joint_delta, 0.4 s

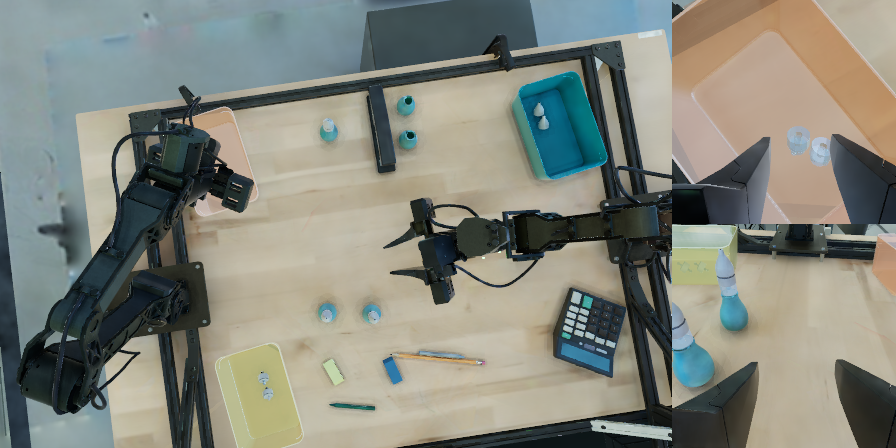R joints -3 111 45 41 -8 -6, 13 27 85, -6 91 -42, 100 8 3, 43. L joints 63 69 36 -33 1 2, 227 334 80, 35 -20 -91, -50 -87 -1, 33. Camera 34 131 1009, 6 -1 -100, -15 -99 0

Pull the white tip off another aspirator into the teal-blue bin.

R640503486547588554499 L500500500500500500501
